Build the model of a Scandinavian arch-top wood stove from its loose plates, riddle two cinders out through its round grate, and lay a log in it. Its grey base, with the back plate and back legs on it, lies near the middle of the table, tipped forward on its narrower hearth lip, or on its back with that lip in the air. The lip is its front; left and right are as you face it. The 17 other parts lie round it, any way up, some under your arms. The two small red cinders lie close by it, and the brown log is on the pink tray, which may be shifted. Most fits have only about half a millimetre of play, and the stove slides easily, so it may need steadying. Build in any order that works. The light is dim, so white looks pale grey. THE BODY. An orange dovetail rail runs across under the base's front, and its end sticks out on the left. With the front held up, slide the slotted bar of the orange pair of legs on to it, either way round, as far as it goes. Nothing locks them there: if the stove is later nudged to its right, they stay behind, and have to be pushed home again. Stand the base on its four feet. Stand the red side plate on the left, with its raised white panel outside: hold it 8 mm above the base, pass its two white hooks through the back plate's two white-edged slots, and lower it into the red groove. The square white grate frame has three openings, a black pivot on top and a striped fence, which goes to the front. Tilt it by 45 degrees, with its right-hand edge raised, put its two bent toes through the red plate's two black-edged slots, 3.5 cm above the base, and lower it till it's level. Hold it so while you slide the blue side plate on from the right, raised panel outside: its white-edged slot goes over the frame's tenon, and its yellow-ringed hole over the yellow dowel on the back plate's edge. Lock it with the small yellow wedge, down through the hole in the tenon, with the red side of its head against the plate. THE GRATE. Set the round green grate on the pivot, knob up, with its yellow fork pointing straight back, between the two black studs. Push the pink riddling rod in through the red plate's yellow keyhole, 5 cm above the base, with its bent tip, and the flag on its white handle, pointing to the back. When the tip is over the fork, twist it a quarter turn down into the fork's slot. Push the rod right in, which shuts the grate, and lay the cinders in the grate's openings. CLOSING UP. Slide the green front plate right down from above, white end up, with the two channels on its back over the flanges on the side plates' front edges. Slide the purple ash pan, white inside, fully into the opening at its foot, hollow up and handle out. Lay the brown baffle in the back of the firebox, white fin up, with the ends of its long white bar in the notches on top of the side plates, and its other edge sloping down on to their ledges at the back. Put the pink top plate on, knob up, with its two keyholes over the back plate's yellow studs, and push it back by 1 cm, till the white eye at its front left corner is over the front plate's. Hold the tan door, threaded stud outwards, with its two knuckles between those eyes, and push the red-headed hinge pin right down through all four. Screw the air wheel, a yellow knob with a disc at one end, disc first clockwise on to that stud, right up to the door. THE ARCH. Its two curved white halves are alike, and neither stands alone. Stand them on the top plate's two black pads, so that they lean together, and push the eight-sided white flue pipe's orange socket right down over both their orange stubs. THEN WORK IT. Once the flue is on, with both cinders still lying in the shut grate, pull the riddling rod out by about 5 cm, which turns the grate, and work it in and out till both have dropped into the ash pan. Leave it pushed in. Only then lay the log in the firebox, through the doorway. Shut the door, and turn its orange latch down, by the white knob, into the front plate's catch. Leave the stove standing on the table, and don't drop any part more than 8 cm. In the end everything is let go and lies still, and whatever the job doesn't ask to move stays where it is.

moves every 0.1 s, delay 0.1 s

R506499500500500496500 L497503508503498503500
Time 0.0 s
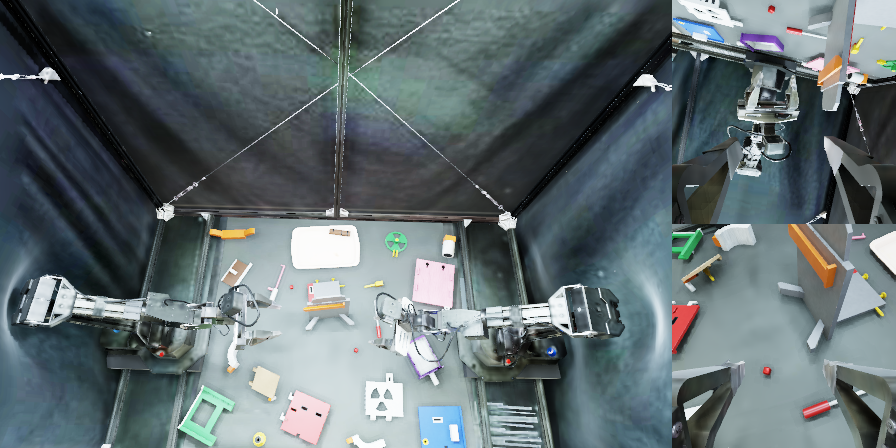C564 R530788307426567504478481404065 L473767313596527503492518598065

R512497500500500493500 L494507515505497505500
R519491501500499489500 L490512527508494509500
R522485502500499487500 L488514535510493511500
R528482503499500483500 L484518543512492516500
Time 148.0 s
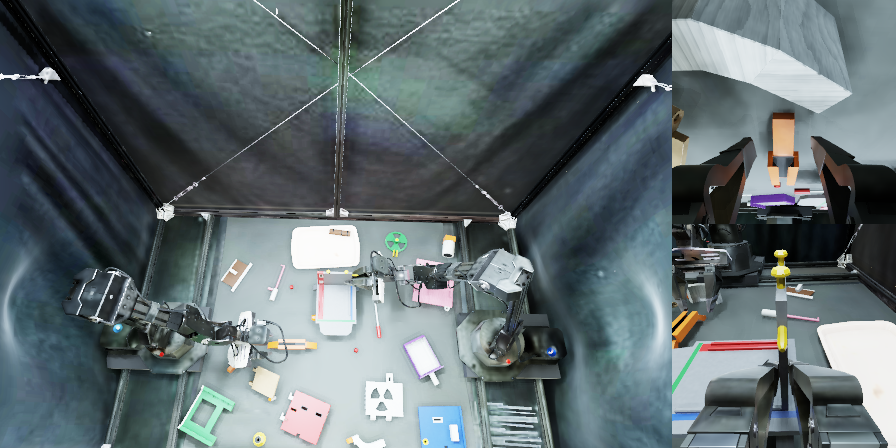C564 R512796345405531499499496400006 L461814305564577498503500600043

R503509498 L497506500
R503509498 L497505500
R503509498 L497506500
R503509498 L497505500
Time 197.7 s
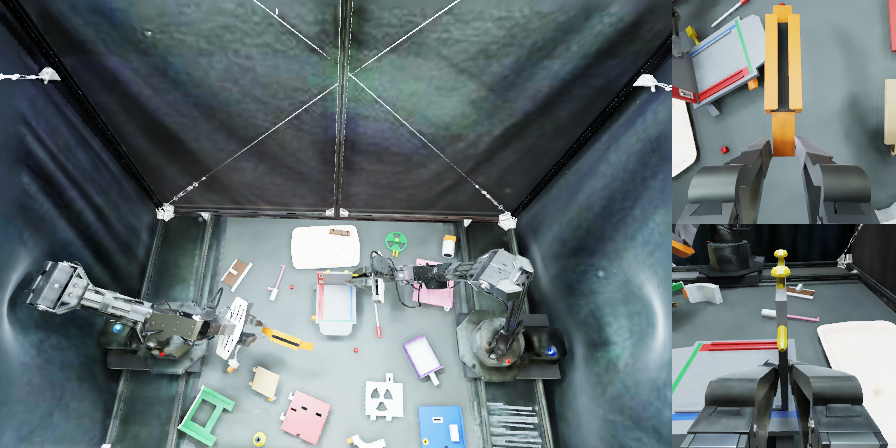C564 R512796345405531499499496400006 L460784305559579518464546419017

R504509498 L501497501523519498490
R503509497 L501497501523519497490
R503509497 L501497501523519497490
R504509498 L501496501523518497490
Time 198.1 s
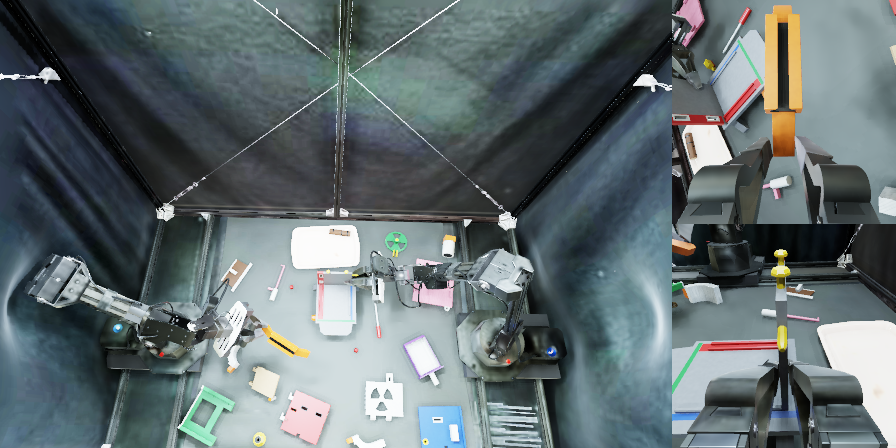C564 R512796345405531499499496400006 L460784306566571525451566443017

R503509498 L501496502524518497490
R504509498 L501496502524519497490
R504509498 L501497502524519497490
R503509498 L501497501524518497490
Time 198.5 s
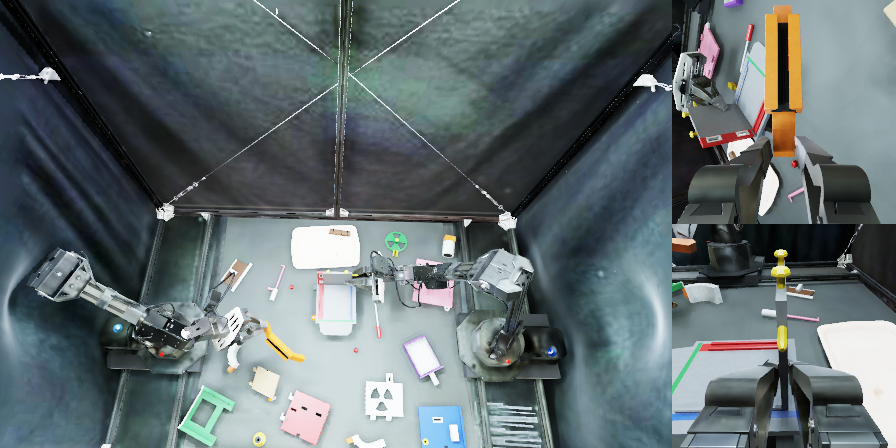C564 R512796345405531499499496400006 L459784308573562528445578469017

R504509498 L501497500525518497490
R503509497 L501496500525518496490
R503509498 L501496501525517496490
R503509497 L501497502526517497490
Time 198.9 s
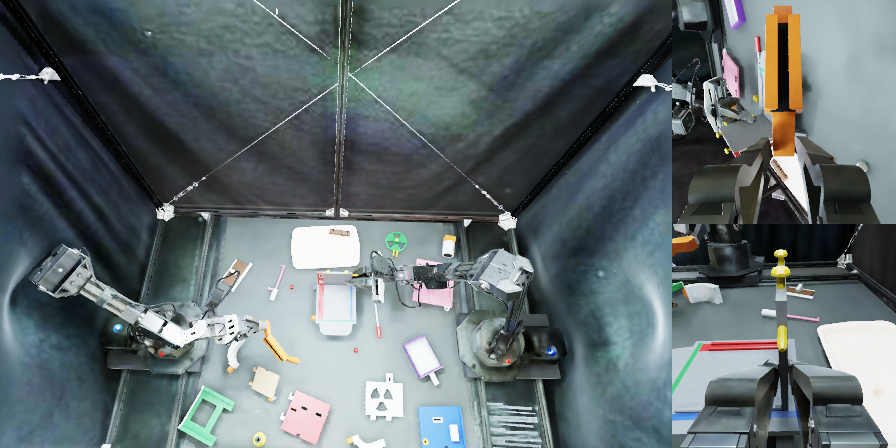C564 R512796345405531499499496400006 L460783309581552528446584502017

R504509498 L501496501526516497490
R504509498 L501496501526516497490
R503509498 L501496500527516497490
R504509498 L501497501527515497490
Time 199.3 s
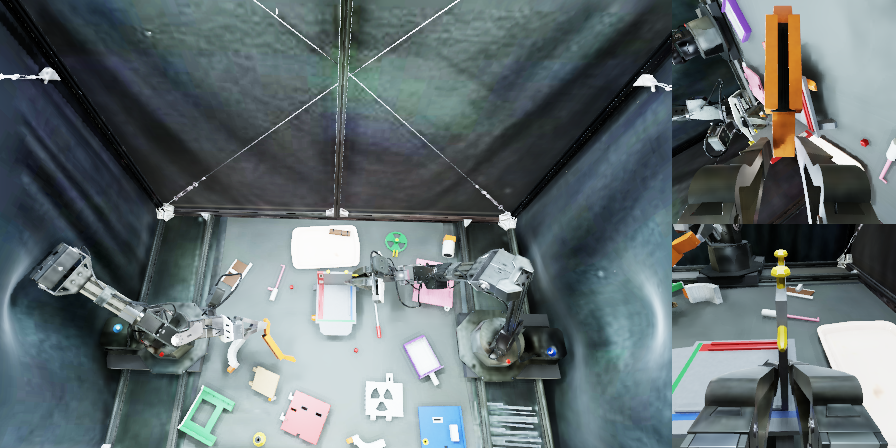C564 R512796345405531499499496400006 L460782311588541526452580535017

R504509498 L501497502527514496490
R504509498 L501497502528514497490
R503508498 L501497503528513498490
R504509498 L500498504528512498490
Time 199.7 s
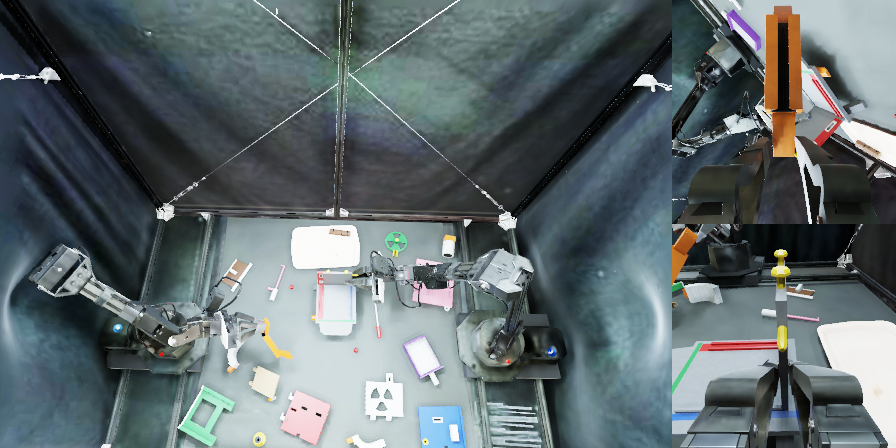C564 R512796345405531499499496400006 L460781312593530521464567565017

R504509498 L500499503528511498490
R503509498 L500499503528511499490
R504509498 L501498502529511499490
R504509498 L501498503529510499490
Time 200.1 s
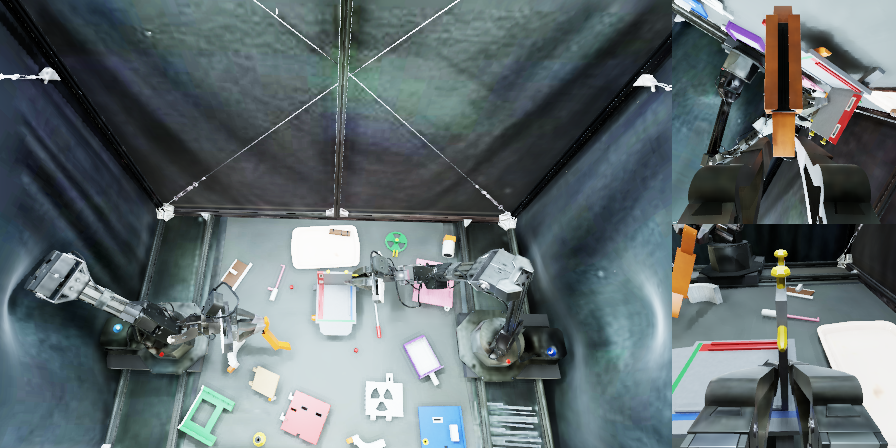C564 R512796345405531499499496400006 L460780314596521516477540589017

R503508498 L500499503529510500490
R504509498 L500499503528509500490
R504509498 L500500503528509501490
R503509498 L500500501519506500490
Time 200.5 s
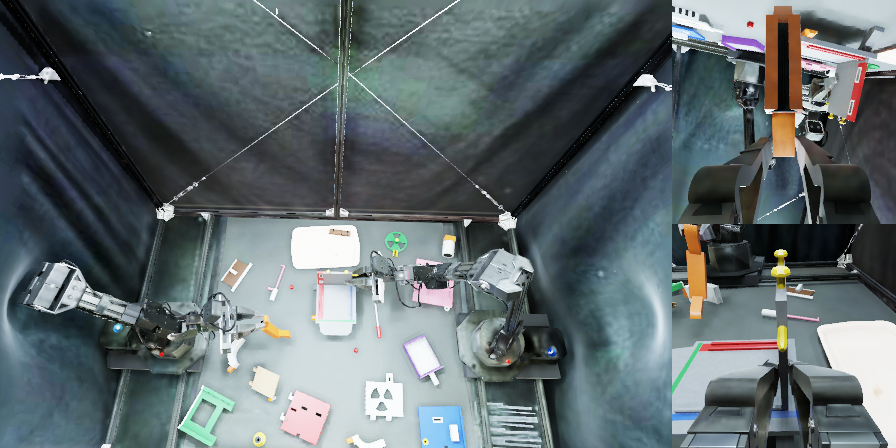C564 R512796345405531499499496400006 L460778315598517511487509599017

R503508498 L500499500510503500490
R504509498 L501500498504502500490
R503508498
R504509498
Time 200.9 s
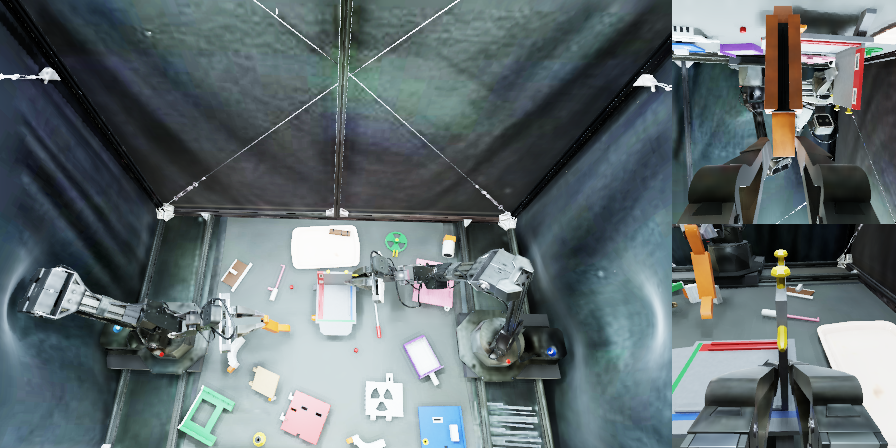C564 R512796345405531499499496400006 L460778315598517510490501599017

R503508498
R504509498
R504509498
R504509498
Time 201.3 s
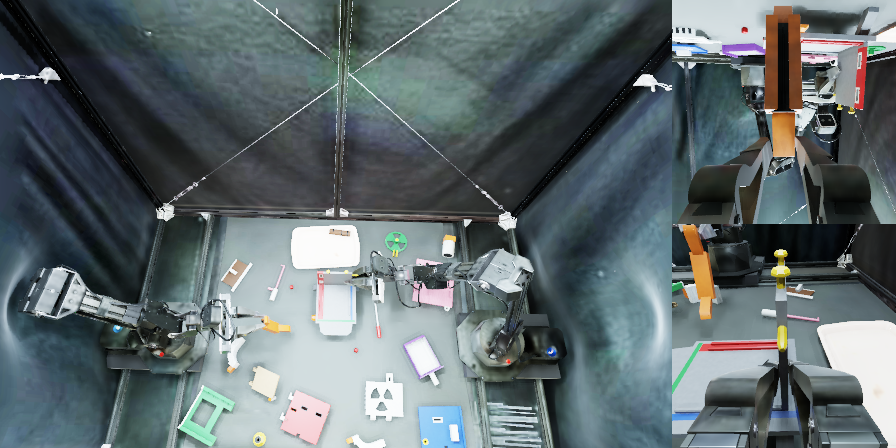C564 R512796345405531499499496400006 L461778315598517510490500600017

R504509498
R504509498
R504509498
R504509498
R504509498 L499499501509503500490
R504509498 L499500502518506501490
R504509498 L499501504524507502490
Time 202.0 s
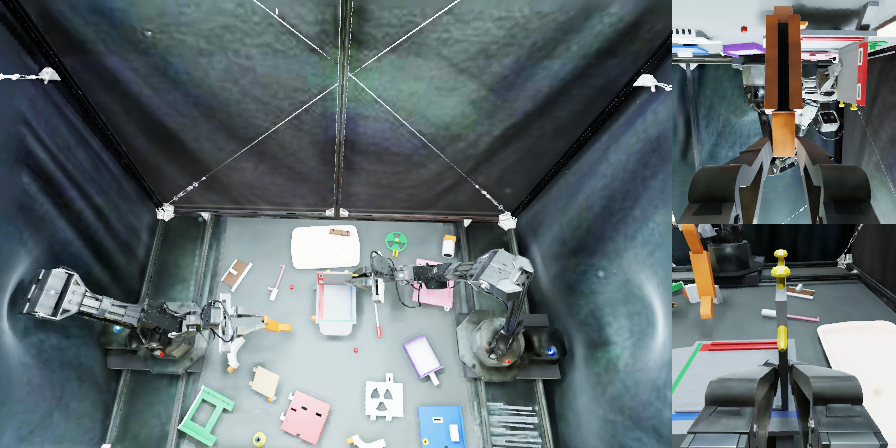C564 R512796345405531499499496400006 L461778316598516508493491599017

R504509498 L499501503527508502490
R503508498 L499502501527509503490
R504509498 L498502501527509503490
R504509498 L498502501527508504490
